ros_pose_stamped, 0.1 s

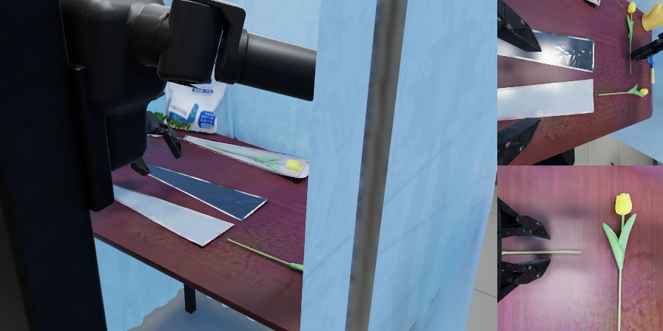R 373 -326 27, -25 -1 -97, -3 100 -1, 39. L 249 103 91, 0 -63 -77, -100 0 0, 108. Camera -709 -875 831, 70 53 -47, 60 -80 0
right_pose: {position: {x: 0.3735, y: -0.3261, z: 0.0271}, orientation: {x: 0.012, y: -0.992, z: 0.005, w: 0.127}}
right_gripper: {position: 0.0388}
left_pose: {position: {x: 0.2486, y: 0.1031, z: 0.0911}, orientation: {x: 0.665, y: -0.667, z: 0.238, w: 0.239}}
left_gripper: {position: 0.1080}

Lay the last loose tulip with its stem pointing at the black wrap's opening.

right_pose: {position: {x: 0.3719, y: -0.3266, z: 0.0222}, orientation: {x: 0.009, y: -0.992, z: 0.001, w: 0.129}}
right_gripper: {position: 0.0399}
left_pose: {position: {x: 0.2486, y: 0.1029, z: 0.0911}, orientation: {x: 0.665, y: -0.667, z: 0.238, w: 0.239}}
